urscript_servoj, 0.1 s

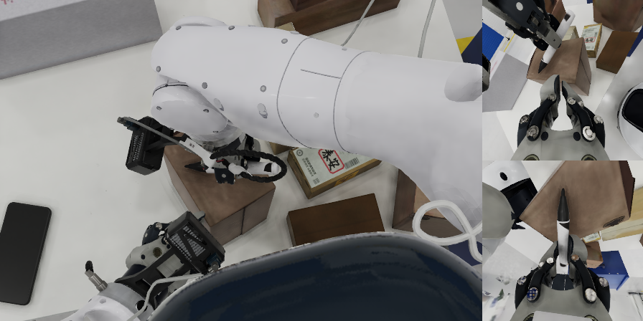R joints 44 -97 -52 -73 48 -18 68, 406 -35 249, -15 -13 -98, 92 -39 -9, 16. L joints 33 -28 -8 -133 63 15 -26, 354 39 237, 61 -66 -45, -79 -44 -42, 0. Camera 189 22 1045, 27 -8 -96, -27 -96 0
servoj([0.7747, -1.6849, -0.9052, -1.2736, 0.8413, -0.3150, 1.1799]) # right
rq_move(220) # right
servoj([0.5845, -0.4907, -0.1474, -2.3265, 1.1082, 0.2641, -0.4524]) # left
rq_move(255) # left

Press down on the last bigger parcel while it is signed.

servoj([0.8164, -1.6432, -0.9072, -1.3816, 0.7972, -0.2470, 1.0271]) # right
rq_move(255) # right
servoj([0.5939, -0.3608, -0.1562, -2.3657, 1.0816, 0.2345, -0.3540]) # left
